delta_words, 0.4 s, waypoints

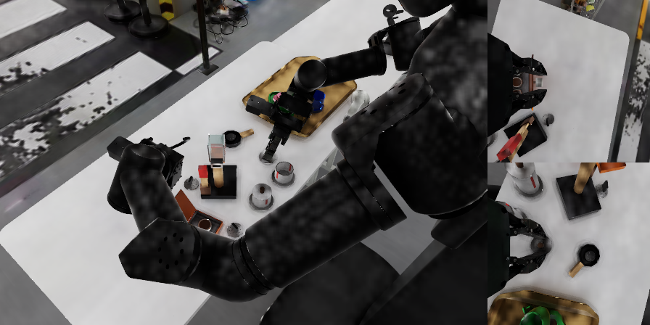R 84 894 741, -25 97 9, 34 0 94, 36. L -233 807 486, -23 97 11, 45 0 89, 38. Camera 918, 0 79 62, 100 0 0

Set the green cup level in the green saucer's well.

R up 8 tipaway 0 open 2 L right 0 open 1
